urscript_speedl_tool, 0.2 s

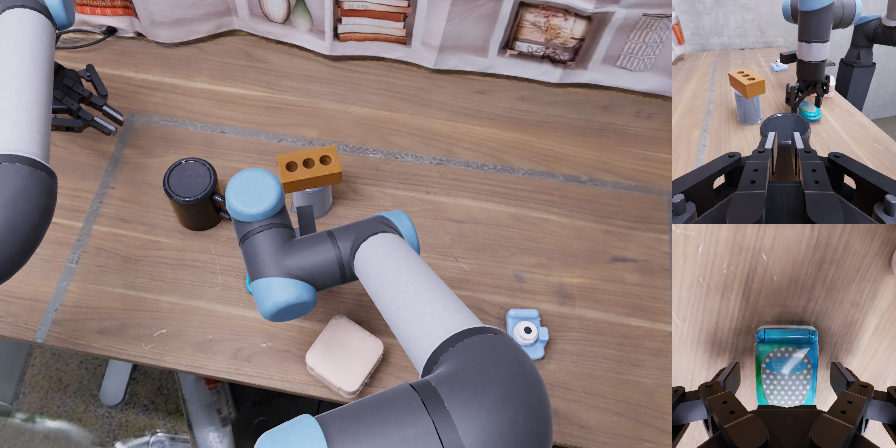R -105 1023 407, 0 100 -1, 15 -1 -99, 80. L -365 858 611, 84 35 -41, -44 0 -90, 15. Camera 1045, 0 90 45, 100 0 0

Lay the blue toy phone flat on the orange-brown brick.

speedl(in_tool([0.000, 0.000, 0.000, 0.00, 0.00, 0.00]), a=5) # right
rq_move(135) # right
speedl(in_tool([0.000, 0.000, 0.000, 0.00, 0.00, 0.00]), a=5) # left
rq_move(211) # left
